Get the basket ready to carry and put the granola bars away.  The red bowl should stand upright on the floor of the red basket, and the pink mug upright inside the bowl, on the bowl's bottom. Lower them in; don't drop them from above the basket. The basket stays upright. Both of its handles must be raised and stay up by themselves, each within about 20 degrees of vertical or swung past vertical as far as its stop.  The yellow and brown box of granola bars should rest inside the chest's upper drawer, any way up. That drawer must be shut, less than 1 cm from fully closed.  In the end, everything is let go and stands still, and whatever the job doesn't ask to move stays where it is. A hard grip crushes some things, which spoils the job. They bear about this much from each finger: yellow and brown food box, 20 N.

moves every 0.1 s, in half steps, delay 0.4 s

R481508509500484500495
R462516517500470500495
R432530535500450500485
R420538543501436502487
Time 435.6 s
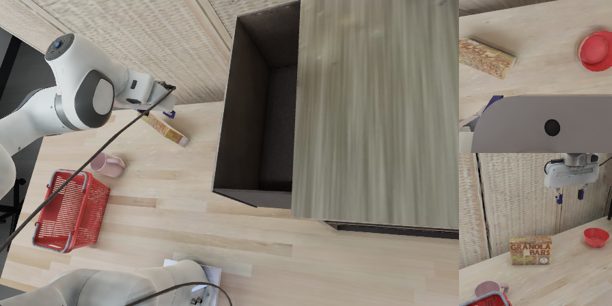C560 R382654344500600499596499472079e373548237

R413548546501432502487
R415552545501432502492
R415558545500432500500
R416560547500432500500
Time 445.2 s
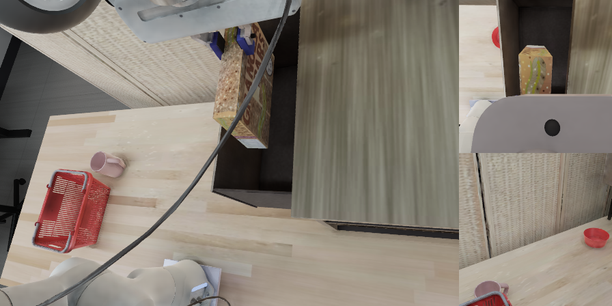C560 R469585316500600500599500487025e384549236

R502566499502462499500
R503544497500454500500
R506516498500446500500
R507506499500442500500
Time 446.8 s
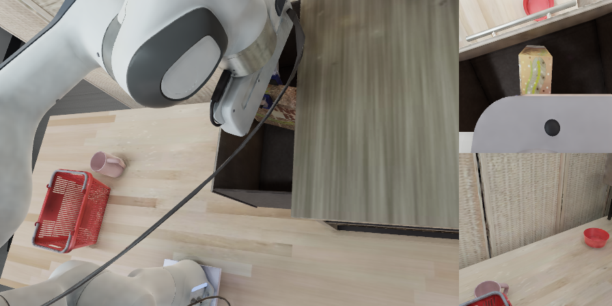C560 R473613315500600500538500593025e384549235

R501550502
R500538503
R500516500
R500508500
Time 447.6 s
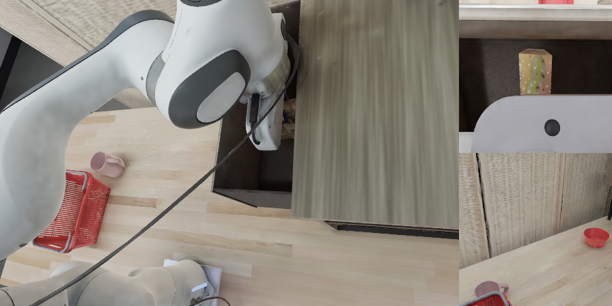C560 R473629315500600500514500599025e385549237

hold
hold
hold
hold
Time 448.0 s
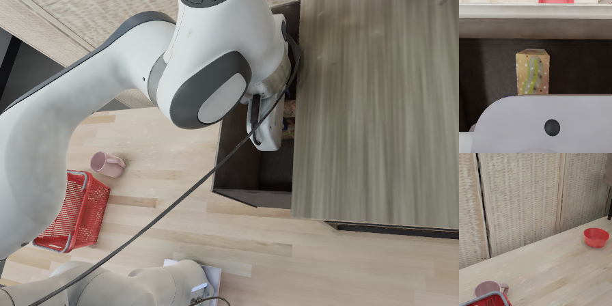C560 R473629315500600500514500599050e385549237

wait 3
R500470500
R500440500
R499394498
R497372497
R480390501498500494500
R464420505496500490500
R421466510495500476500
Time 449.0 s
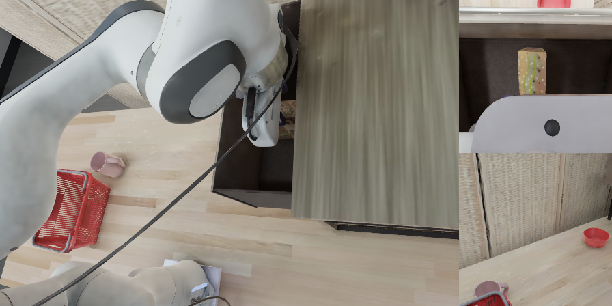C560 R473621315500600501513499599051e385549236

R394486512494500466500
R377502514494500460500
R386510512496502461500
R431534507496502474500
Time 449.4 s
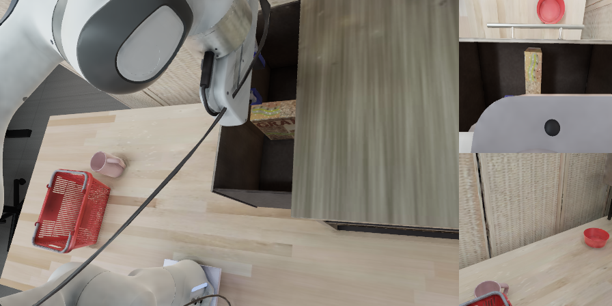C560 R466600317507600499513500599051e381549227

R461556504498502486500
R510568496
R531564497
R549538495
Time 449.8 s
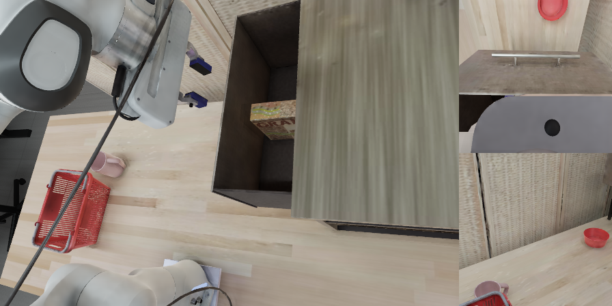C560 R442602320532595496512500599051e374549215

R557516493
R569494491
R580492489
R594492487
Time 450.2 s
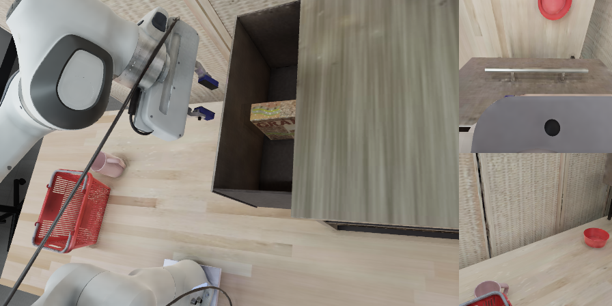C560 R447615319533594496513500599051e374549215

R597492487
R587492488
R583494489
R560494493
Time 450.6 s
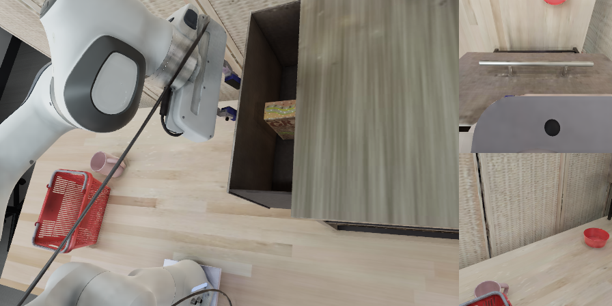C560 R459615317533594496513499599051e377549219

R543496494
R529498496
R530498498
R523498499
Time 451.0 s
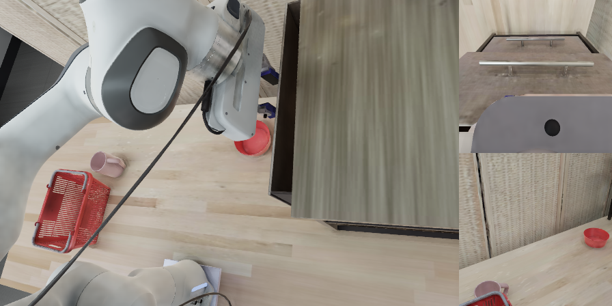C560 R475614315534594496513499599051e380548225

R511500501
R504498499
R504498499
R504498499
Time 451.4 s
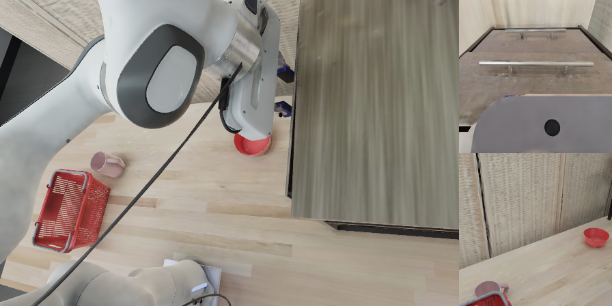C560 R480613314533594496513499599051e381548228

R504498499
R504498499
R504498499
R504498499
R504498499
R504498499
R504498499
R504498499
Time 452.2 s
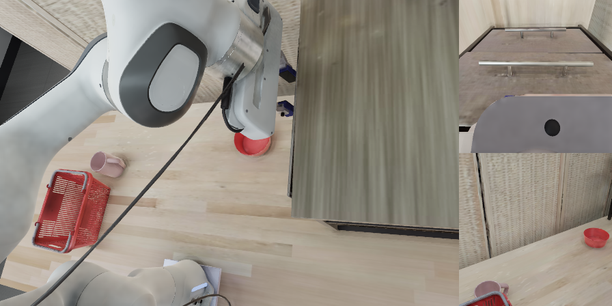C560 R481613314534594496513500599051e381548228

R476498503501502502500
R450500506503504503500
R406520510507506508500
R384538513509508511500
R396576514510510512496
R415598515509510511500
R431618515510512512495
R432616517513512512495
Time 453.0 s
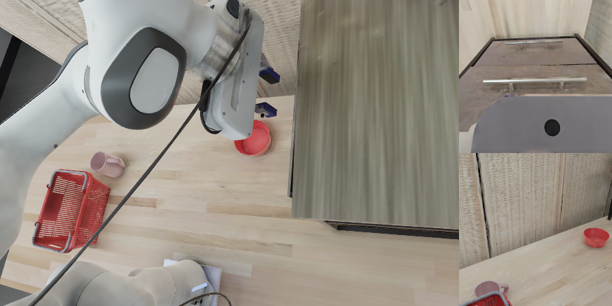C560 R466616316530595498517496598051e379548224

R437614515512512514495
R438618514510512512500
R439620516510510512500
R439620516510510512500
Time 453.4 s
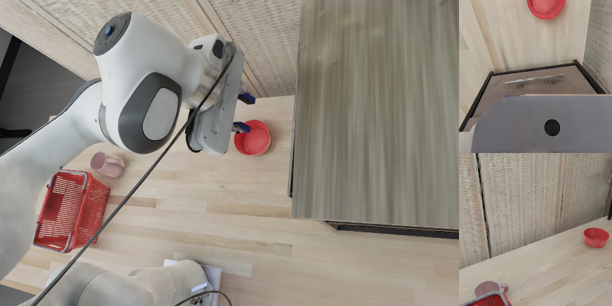C560 R453635319524597502525492597048e378548222

R442620513509510511500
R442620516508508509500
R444618515508508509500
R445616513508508509500
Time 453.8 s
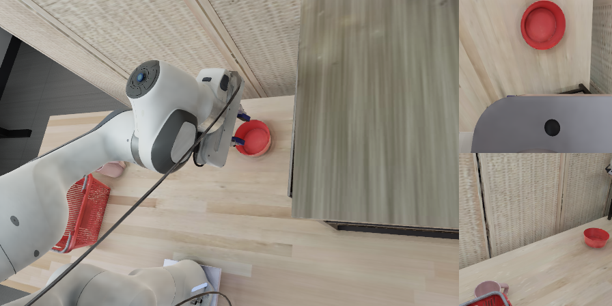C560 R441659321516598508533487593045e380548230

R454598511507506508500
R460582511505506506500
R474550507504504505500
R484530503
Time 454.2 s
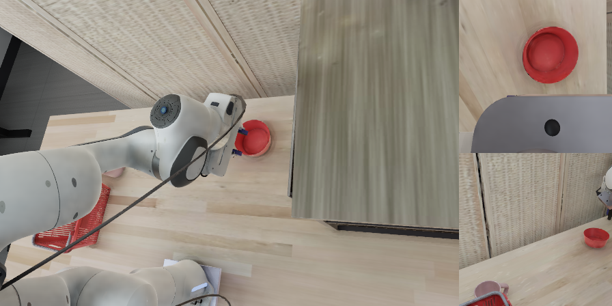C560 R431684324511599513539484591045e383550248

R492510499
R492502499
R494500500
R496500498
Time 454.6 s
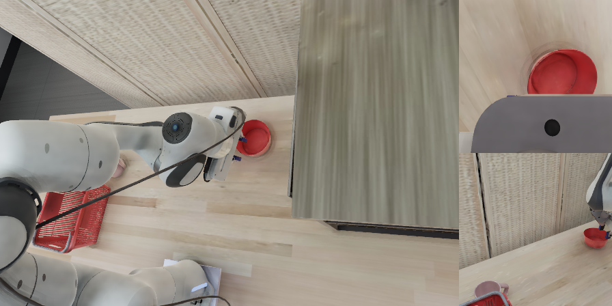C560 R424699326509598516542482589045e383556265

R496500498
R496500498
R496500498
R496500498
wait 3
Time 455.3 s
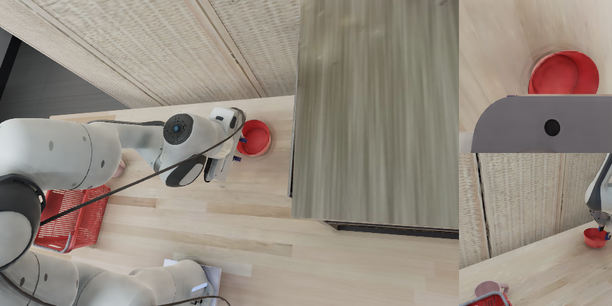C560 R424699326508598516542482589045e383556265

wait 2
R500520500501502502494
R501540502501502502494
R507554502500500500490
R507552505499498498492
R502536506502500499492
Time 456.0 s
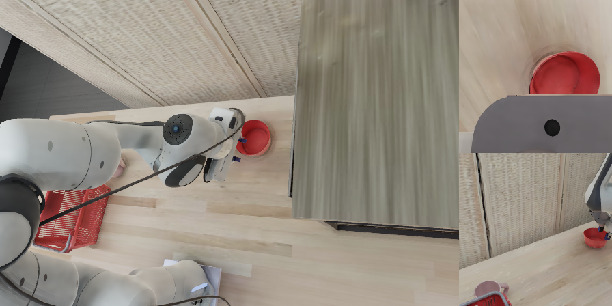C560 R423699326508598516543483589044e384557266

R503528503502500499495
R501516502500500500488
R503506503500500500488
R501498504500500500488
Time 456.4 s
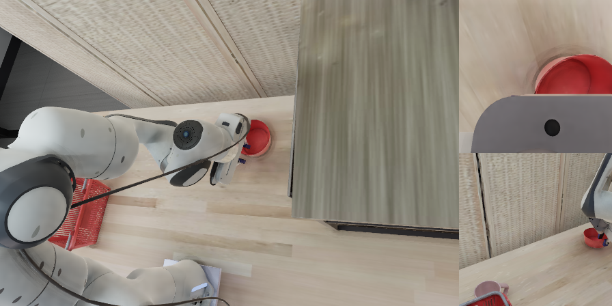C560 R424710326508599515543483588034e390562273

R500500500500500500488
R500500500500500500489
R500500500500500500491
R500500500500500500493
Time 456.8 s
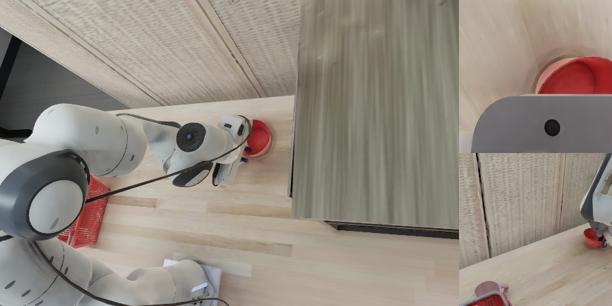C560 R424711326508598516543483588022e392564275

R500500500500500500495
hold
hold
hold
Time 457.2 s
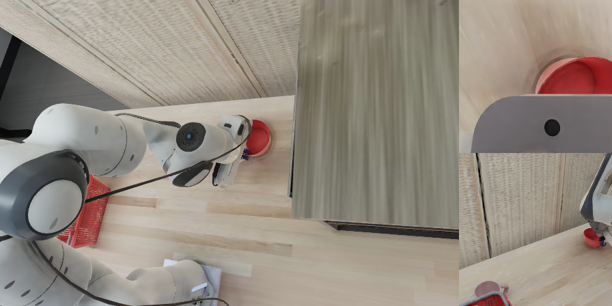C560 R424711326508598515543483588004e392564275

hold
R500502500500500500504
hold
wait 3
R497470500
